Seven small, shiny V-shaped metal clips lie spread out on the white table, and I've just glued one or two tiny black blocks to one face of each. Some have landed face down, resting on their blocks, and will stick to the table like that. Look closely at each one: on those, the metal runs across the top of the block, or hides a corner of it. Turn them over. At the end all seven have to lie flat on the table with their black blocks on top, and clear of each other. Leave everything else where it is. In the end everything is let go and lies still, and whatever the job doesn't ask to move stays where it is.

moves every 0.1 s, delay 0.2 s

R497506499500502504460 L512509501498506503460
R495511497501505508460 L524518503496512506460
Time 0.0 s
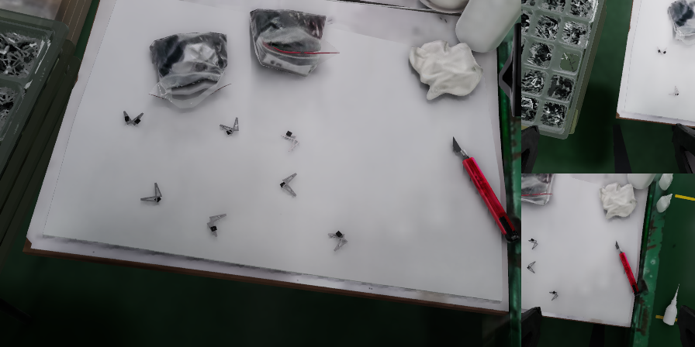C565 R566607321500588547600499502090 L428607316498589546600501502090

R494512497501505509460 L525519503496513506478
R492510496502506511469 L525518503497514508500
R491508497504507513478 L524517505498515510500
R492508498503507512493 L521515504498513509500
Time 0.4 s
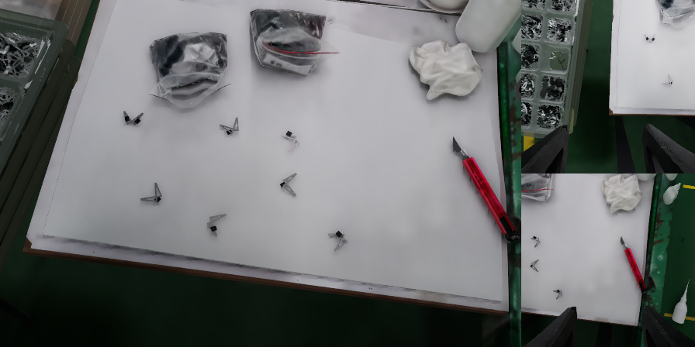C565 R565611320497589545600504499035 L436613317501591541599503489049

R491509498503507513500 L524517505497515509500
R490509499503508514500 L524520506497515509500
R491509498502507512500 L520520506496513508500
R491508498502507513500 L524522505496515508500
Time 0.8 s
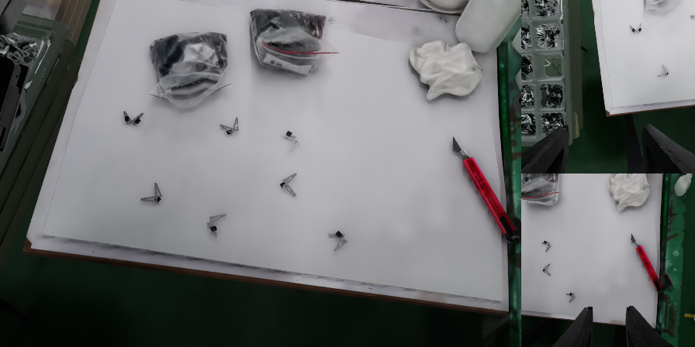C565 R563616318490588547599515492021 L446619318500593537595511471049

R490509498503507514500 L525522506496516508500
R492508498502506513500 L522519505497514507500
R491509498502506513500 L525521506496516507500
R490508499503507514500 L526522506496516508500
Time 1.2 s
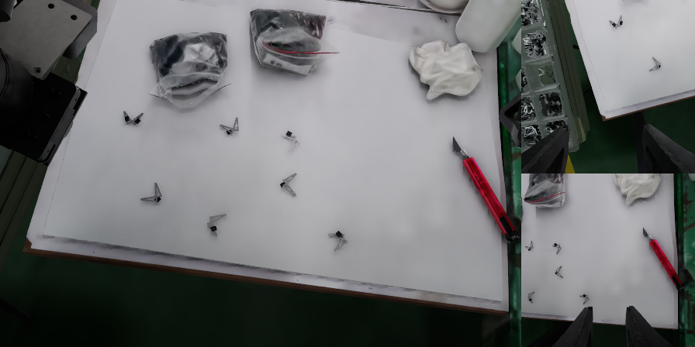C565 R561620317485587548596524486021 L454625318500594533589515457049

R490508499502506513500 L523519505496514507500
R490508498502506513500 L526522504495516507500
R490508499502507514500 L526523504495517507500
R491508498501506513500 L522520504496515506500
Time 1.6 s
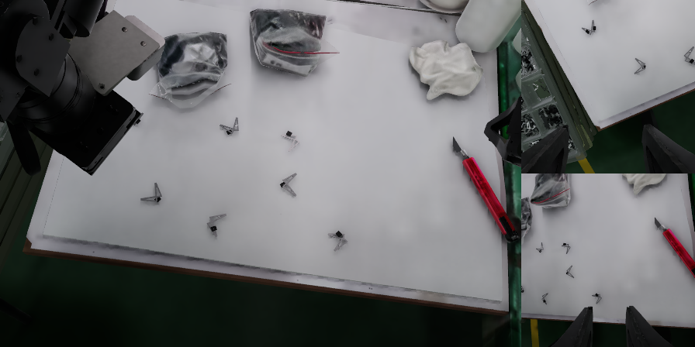C565 R559624316479585549592534480021 L463632320500596528580517442049

R491508498501506514500 L526522503496517506500
R490508499501506514500 L527523504496518506500
R491508498501505513500 L524520503496516505500
R490508498501505513500 L527523503495518505500
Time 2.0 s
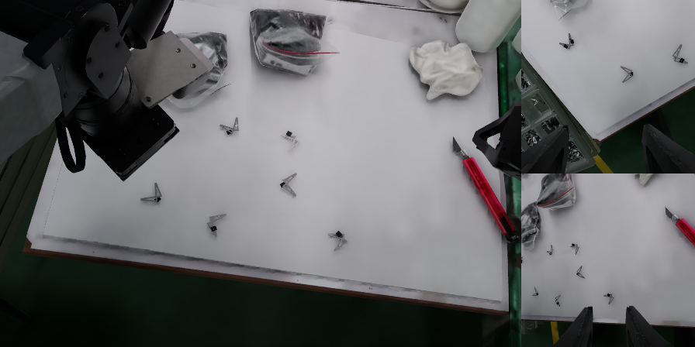C565 R557628315473582550586544474021 L471638321499597524568518429049

R490508499501506514500 L528522505495519505500
R490507499501505513500 L526517505496516504500
R490508498501506514500 L530517506496518503500
R490508498501506515500 L532516506496519502500
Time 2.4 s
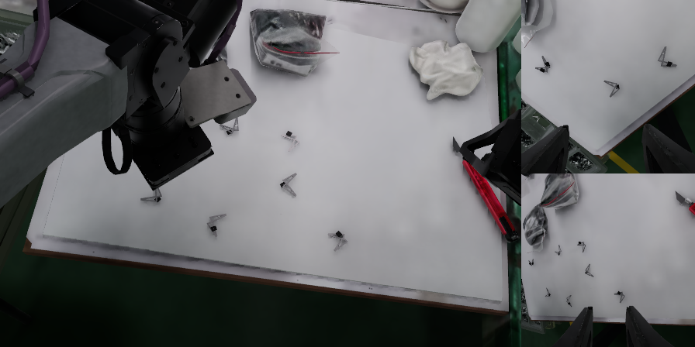C565 R555632314467580551579552469021 L479647321498598518553516417049

R491506498501505513500 L528513506497517501500
R490507499500505514500 L531517505496518502500
R490508499500505514500 L533519504495520502500
R491507498500505513500 L530516503495517501500
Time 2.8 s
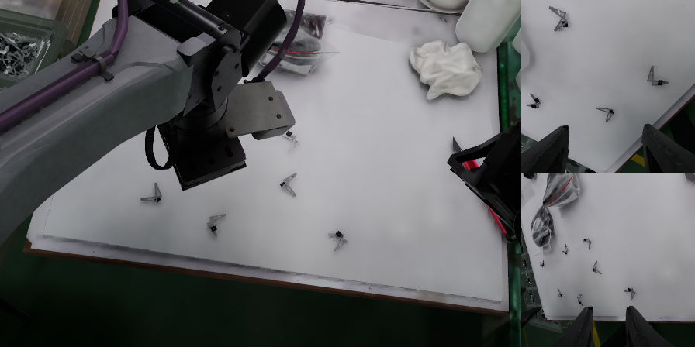C565 R553637313461576552570561463021 L488654323497599514536514408049

R491507498500505513500 L531518502494518501500
R491505499500504513500 L528517501494518501500
R491506498500504513500 L528516502494517501500
R493503499500503510500 L520512498494513500500
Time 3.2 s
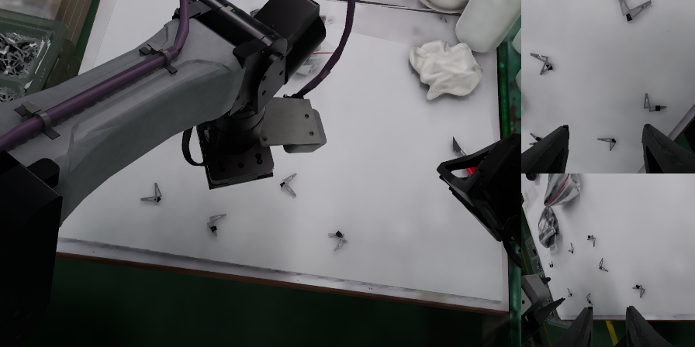C565 R552641312457573552562566459021 L497659325497599512522512403049

R493501499501502509500 L516510497495511500500
R494500500501502508500 L514507497495510500500
R494501499501502508500 L516508498496510500500
R494501498500502508500 L515509497495509501500
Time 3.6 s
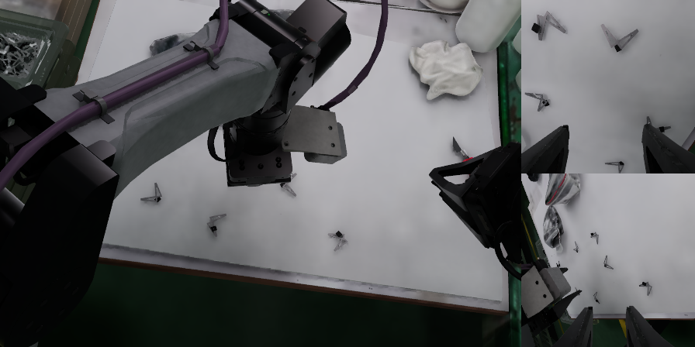C565 R550643312453570553556570456021 L503664326498600509509509401049

R495500498500501507500 L512508495495508501500
R495500499501501507500 L510507496495507501500
R495500499501501506500 L508506495495506501500
R495501498500501506500 L508506494495506501500
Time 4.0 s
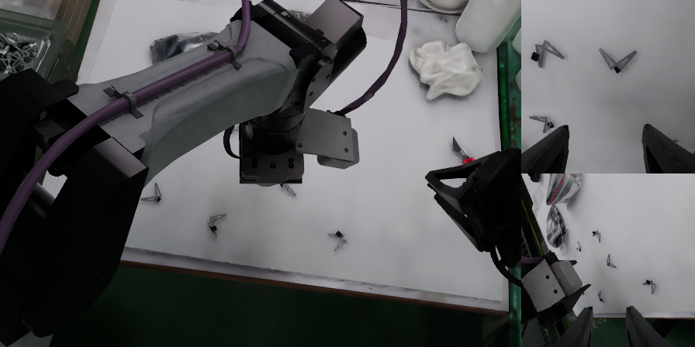C565 R550644312451569554551573454021 L507666327499600508502508400049

R495500498500501506500 L508506493495506501500
R496499499500500505500 L505505493495505501500
R496498499501500504500 L503503493495503501500
R497498499501500504500 L501502493496502501500
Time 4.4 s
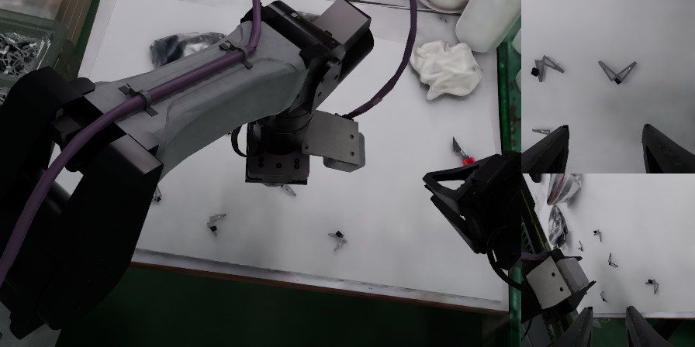C565 R549645311449567554549574453021 L509667328499600507497507400049

R497498498500500504500 L501502493496502501500
R497498498500500503500 L501502494496502501500
R497498498 L501502493496501501500
R497499498 L501502494496501501500
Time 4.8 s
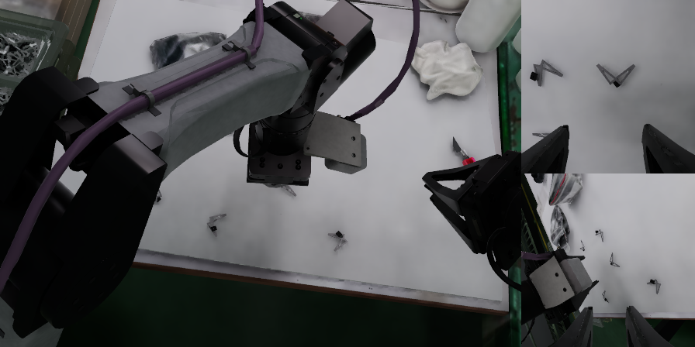C565 R549645312448566554547575454021 L509668328499600506496506400049

R498500498 L500501495497501501500
L500500497
hold
hold
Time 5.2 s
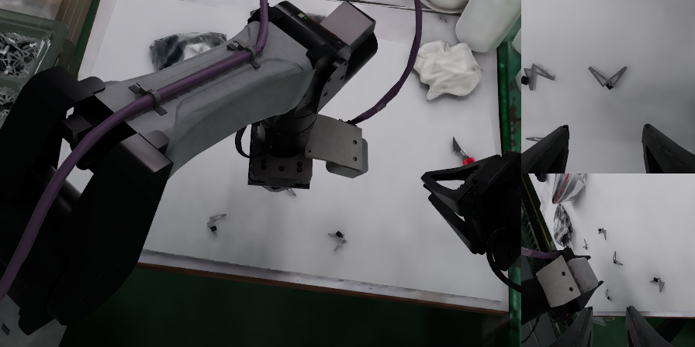C565 R548645311447565555546576454021 L510668326498600503495503400049

hold
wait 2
L510506501
L518511501
L518511500
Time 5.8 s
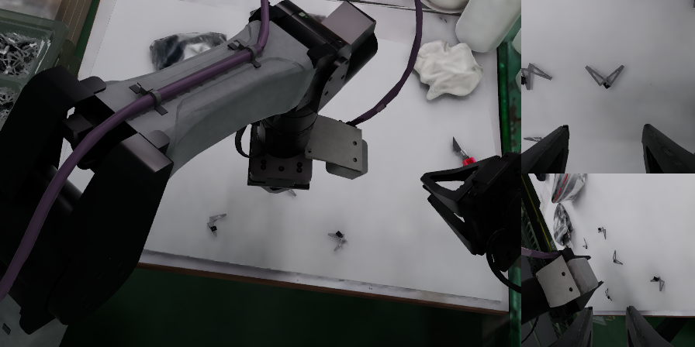C565 R548645311447565554546576454021 L510668326498600502494502400049

L514514499
L510513501501496499500
L509513505502496499500
L510512505502496498500
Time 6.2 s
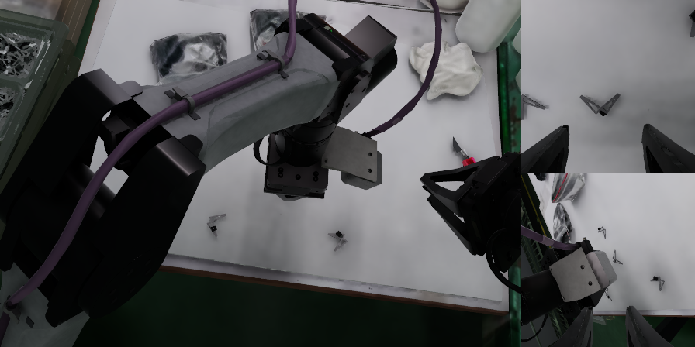C565 R548645311447565554546576453021 L515673325497600501492501400049

L507510504502497498500
L505508504502497498500
L503505504502497498500
L501507502
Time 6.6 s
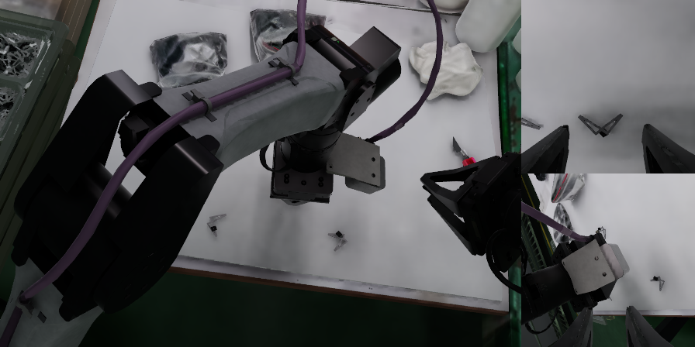C565 R548645311447565554546576453021 L516676325497600501493501400049

L499510500
L497512499
L496513498
L496511498
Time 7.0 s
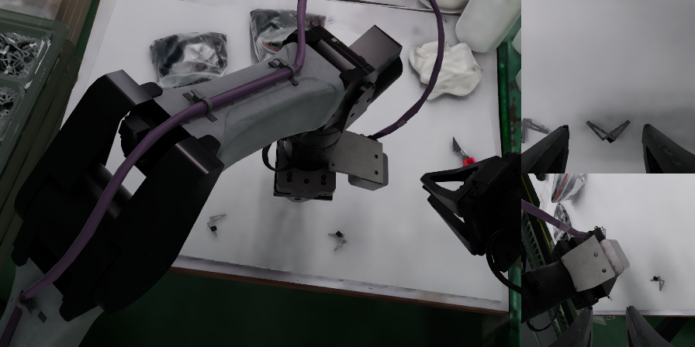C565 R548645311447565554546576453021 L517677326499600503494503400049

L497509499
L497507499
L497506499
L497506499
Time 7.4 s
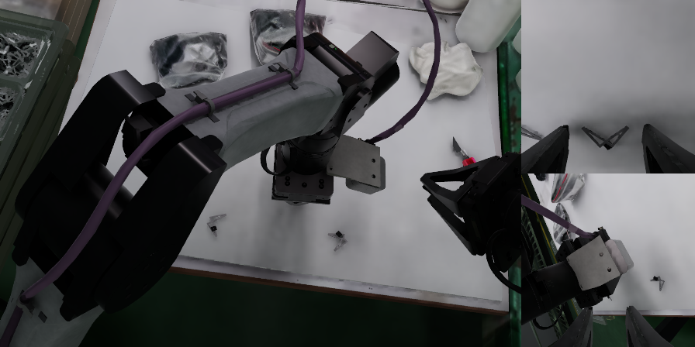C565 R548645311447565554546576453021 L517678326499600503494503400049

L497506499
L497505499
L498503500
L499502500
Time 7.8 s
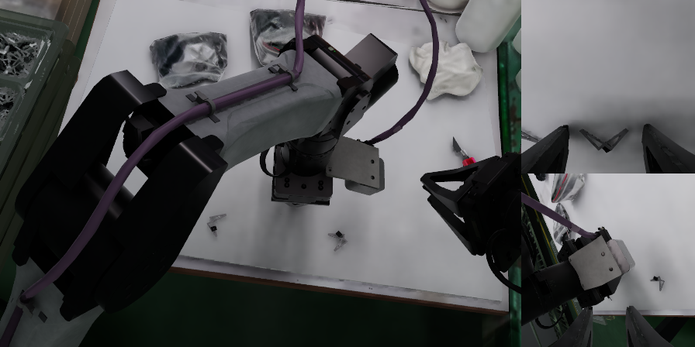C565 R548645311447565554546576453021 L517679326499600503495503400049

L499502499
L499502499
L499502499
L498502499
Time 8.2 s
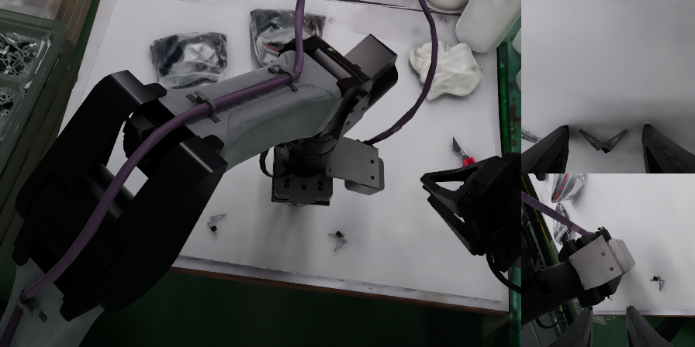C565 R548645311447565554546576453021 L517679326499600503495503400049

L498502498
L498502498
L498502498
L498502498
L499502501499500501495
L500502504499500501495
L500502504500501501494
L501502505501501501494
L501501505501501501494
L501502506501501501494
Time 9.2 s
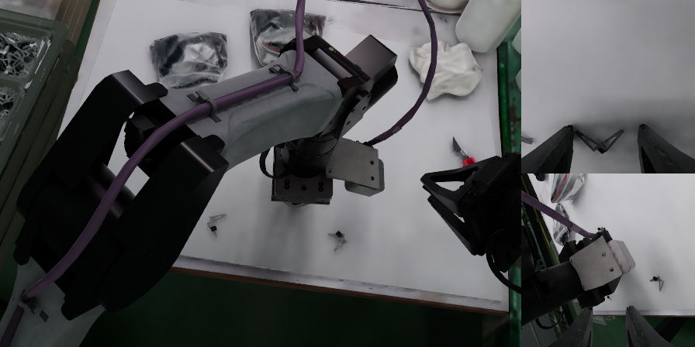C565 R548645311447565554546576453021 L517679325499600501495501400042

L501501506502501501494
L501502507502501501494
L501502505502501501494
L500501504501501500494
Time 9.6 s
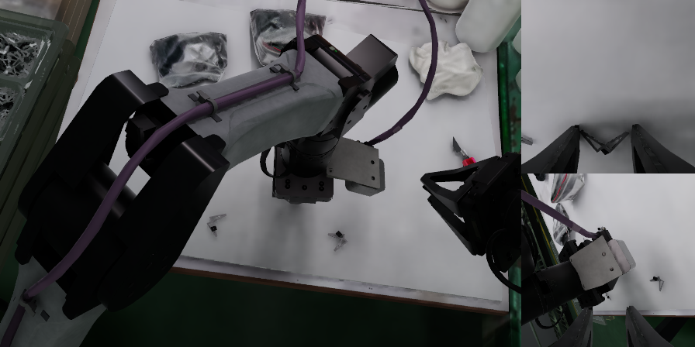C565 R548645311447565554546576453021 L517679325498600501495501400033

L500502504501501500494
L500502503501501500495
L500501503501501500495
L500501503501500500507
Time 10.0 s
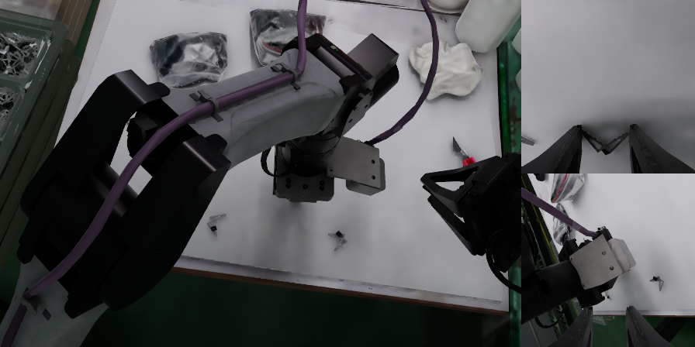C565 R548645311447565554546576453021 L517679325498600501495501400031

L500501503
L500501503
L500501503
L500501503
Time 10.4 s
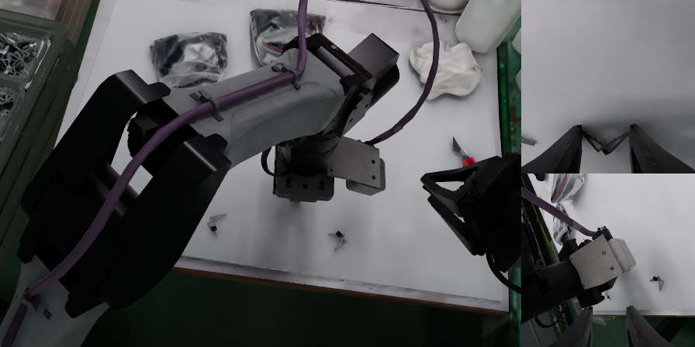C565 R548645311447565554546576453021 L517679325498600501495501400031

L500501503
L500501503
R495502501 L500486503
R489505501 L500471503
R485507502 L500472502501477499500
R485506504 L498474499501453498500
R487505506 L495480495499433498500
R487505508 L494482494499422497500
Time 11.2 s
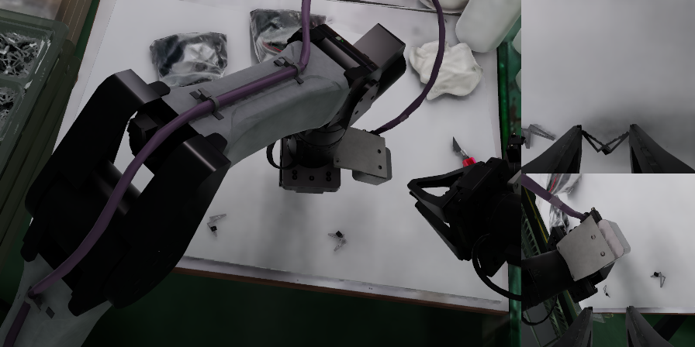C565 R544647310446566553547575453021 L519677328499600504503504400031

R487505508502503500500 L496482494500417497500
R487504508502503500500 L497482495501414496500
R487504509502503500500 L497482495501413496500
R487503509502503500500 L497482495500412496500
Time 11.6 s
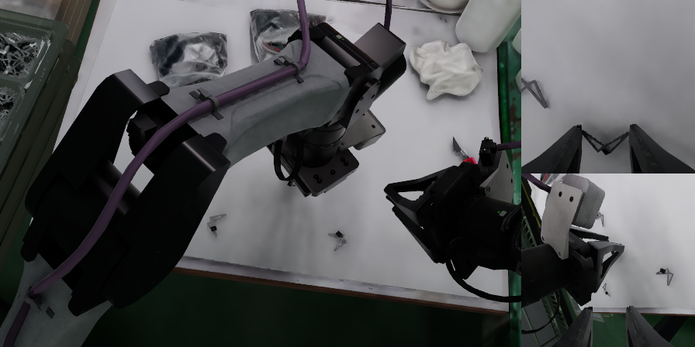C565 R539650310446566552547575453021 L518677327498600503565504424031

R487504509502503500500 L497482495500412496500
R487503509502504500500 L497482496501412496500
R487503510503504500500 L495481494494432494500
R487502511503504500500 L494480492488452490500
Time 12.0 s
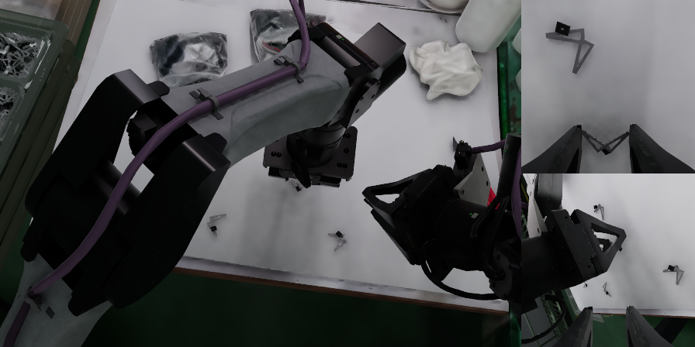C565 R534652310446567551547574453021 L518677327498600504600502495031

R487502511503504500500 L492479491483468487500
R487502511503504501500 L491478488480476485500
R487504511503503501500 L493477484478482484500
R487505511503503501500 L495476480477485484500
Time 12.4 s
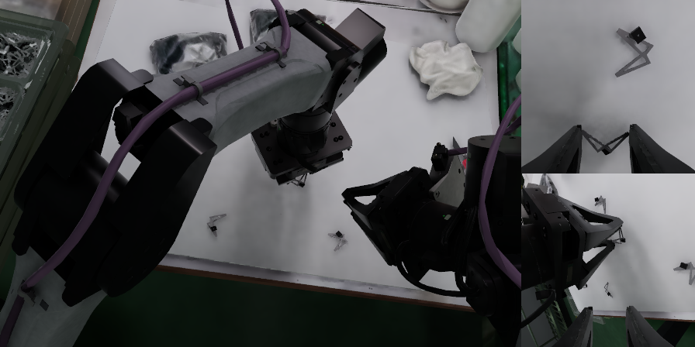C565 R529654310446567551548574453021 L517677328506600496591497542031

R486505512503503500500 L496476477476487484500
R486504513503503500500 L496477476475488485500
R487504514504504501500 L496478476474488486500
R488504515504504501500 L496479476472488486500
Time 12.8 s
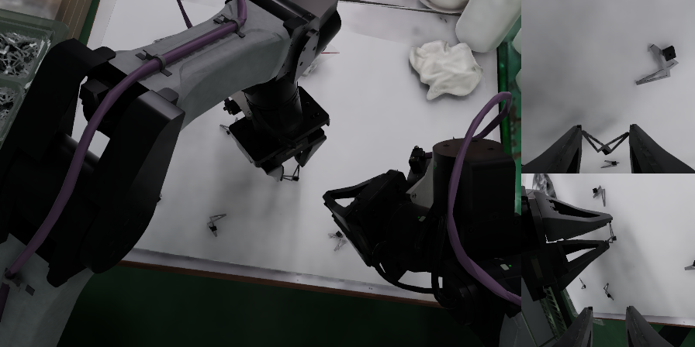C565 R524658311446567551548574453021 L515675328522596481583492556031

R489504516504504501500 L498479475473489488500
R491502517504503501500 L501476476476491489500
R493501516504503501500 L504471478479492490500
R495498513504502501500 L505472482484495493500
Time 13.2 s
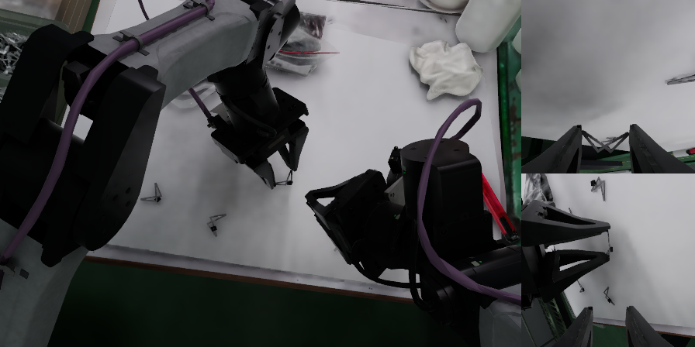C565 R519661313447568551548574452021 L512674325537585463575496566031

R494498512504502501500 L504475485488496495500
R494499511504502501500 L502478487491497497500
R493501511503501501500 L500480487493497498500
R494502511503501501500 L499481488493498499500
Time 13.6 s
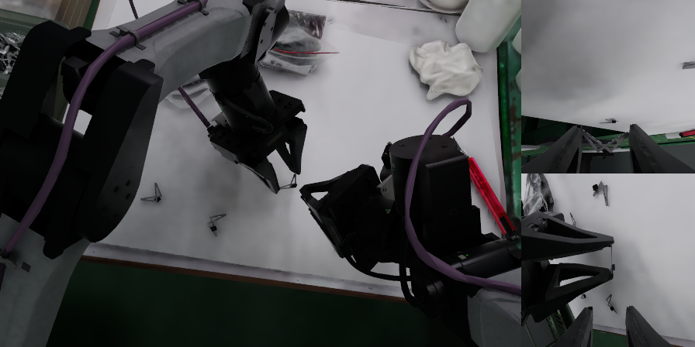C565 R518662315447567552547574452021 L514672323542580458573498568031

R495500510503501501500 L499481488493498499500
R496497509503501501500 L498482490494498499500
R497495507503501501500 L499484493497498500500
R498495507503501501500 L499486497
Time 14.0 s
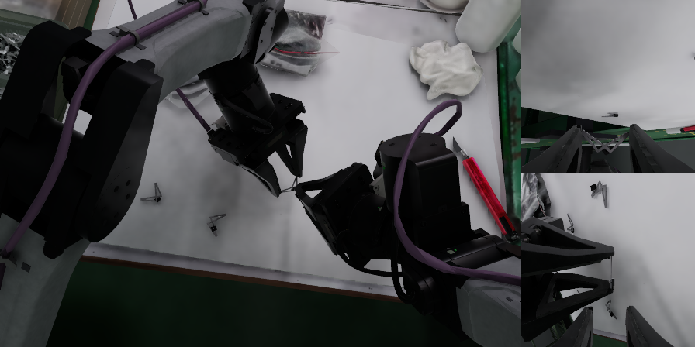C565 R517664316447567552547574452021 L514671322543578455573500569031

R498496506503501501500 L500488499
R498496506503501501500 L500491500
R498497505 L500496500
R499498503
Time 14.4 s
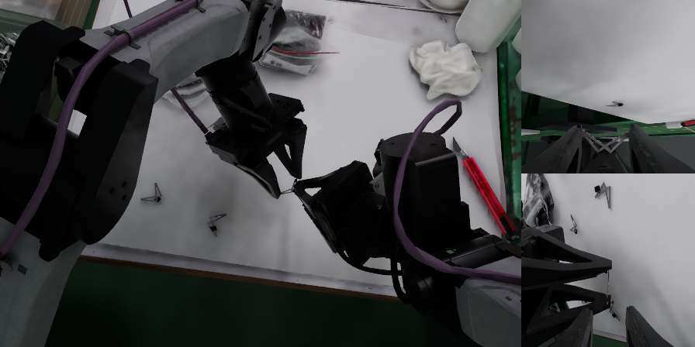C565 R517664317447566553546575453021 L514668320544577454572501570031

R499499502 L500503499
L500503500
L500503500
L500503500
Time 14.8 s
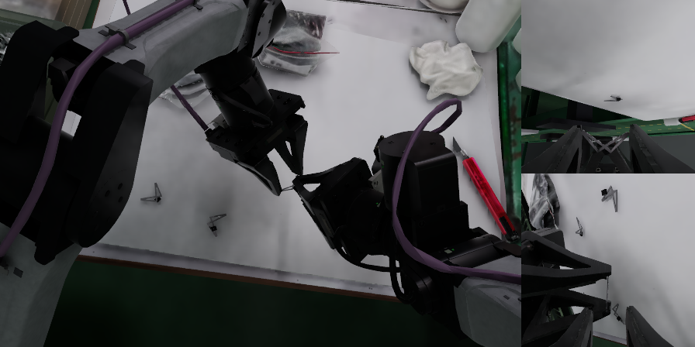C565 R517663318447565554546576454021 L514666321544577454571501570031

L500503500
L500503500
L500503500
L500503500
L500503500
R498502501 L500503500
R496504502 L500503500
R496504503 L500503500
R496503505 L500502500
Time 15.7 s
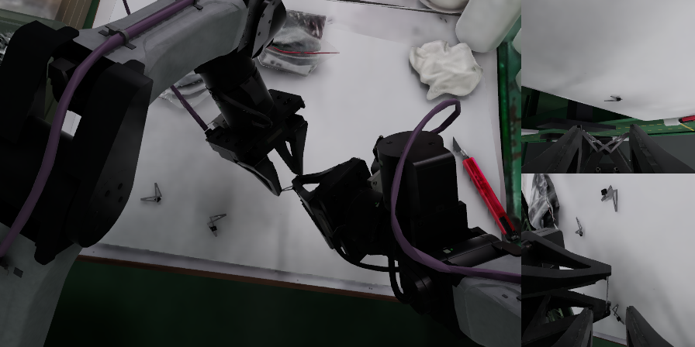C565 R516664318447565554546576453021 L514666321544577454571501570031

R496502506 L500502500
R496501506 L499502500
R497499505 L499502500
R498497505
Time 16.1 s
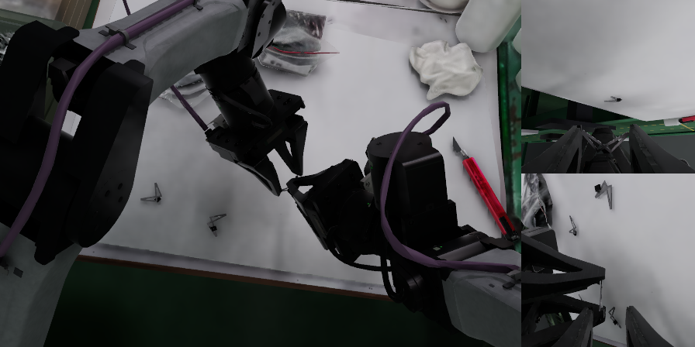C565 R515666318447566553546575453021 L514667321544577454571501570031

R499497504
R499497503
R500498502
R500498502
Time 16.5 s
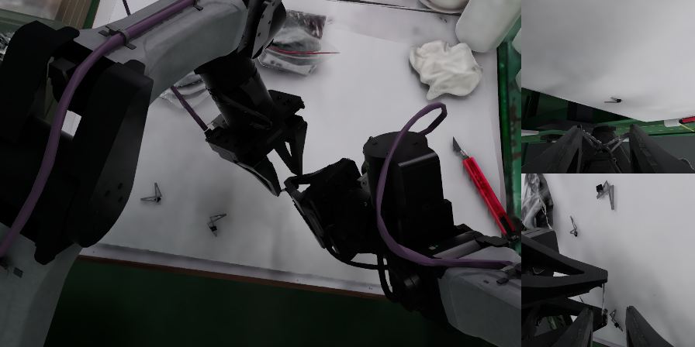C565 R515666319447566553546575453021 L514667321544577454571501570031

R500498502
R500498502
R500498501
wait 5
R500499501500500500495
R500500501500500500495
R500500500500500500494
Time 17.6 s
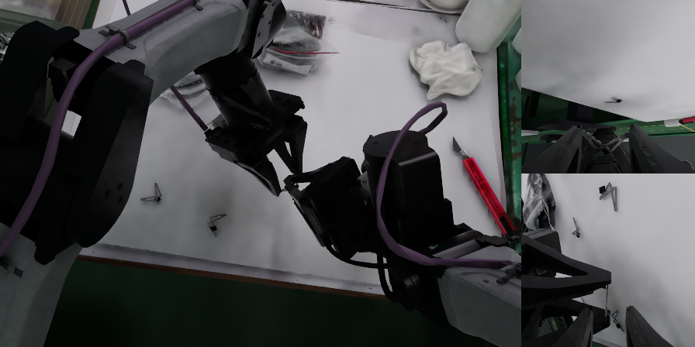C565 R514666319447565554546576454019 L514667321544577454571501570031

R500501499500500500494
R500501499500500500494
R500501499500500500495
R500501499500500500495
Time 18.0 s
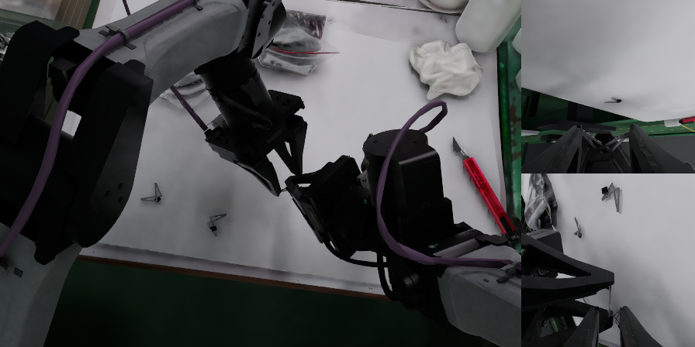C565 R514665320447565554546576454012 L514667321544577454571501570031

R500501499500500500495
hold
hold
hold
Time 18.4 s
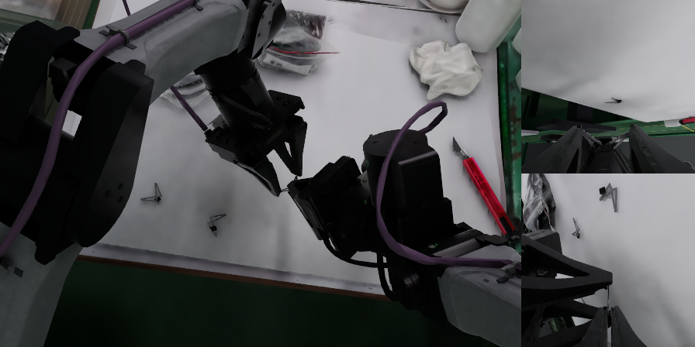C565 R515666319447565554546576453002 L514667321544577454571501570031

hold
hold
hold
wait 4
L500500500499500500514
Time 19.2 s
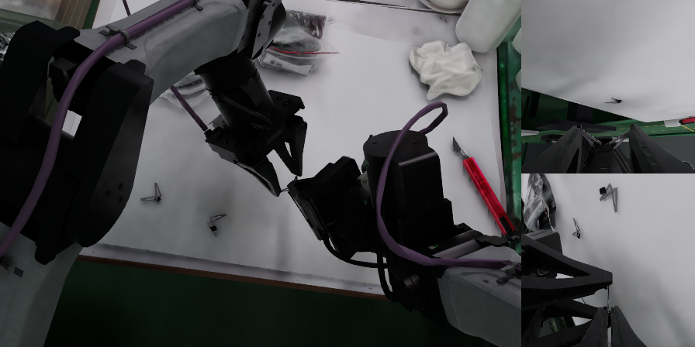C565 R515666319447565554546576453002 L514667321544577454571501570031

L500499500499500500512
L497493504500500500507
R501503498 L494485508
R502503497510485486500 L487480515504500502500
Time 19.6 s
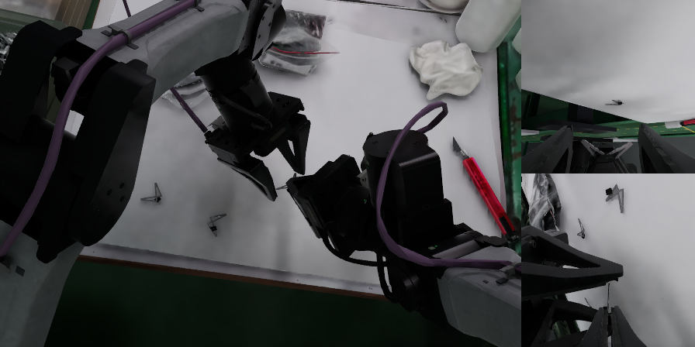C565 R514665320447564555545577455002 L513668320543577454571502570044

R502503497523470473500 L481480521507500505500
R502503498534458462500 L477484521508500508500
R502503498540452457500 L477486519509501509500
R501502499543448454500 L480490516510502510500
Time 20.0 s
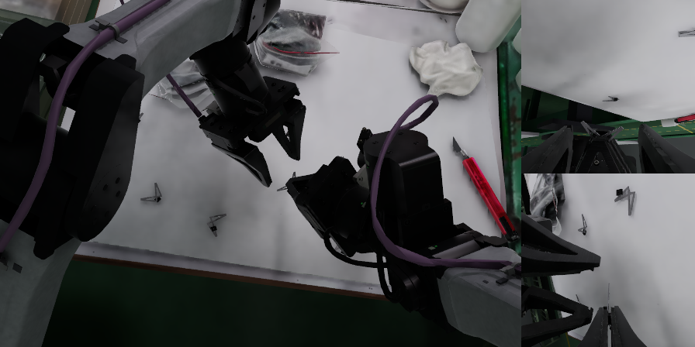C565 R514665320447564555560575472002 L511664325542580457571500570044

R501502498544446453500 L483493515511503509500
R501502499545446452500 L486495515512504509500
R501502499545445452500 L488495516514504508500
R501502499545445452500 L490494517515505507500
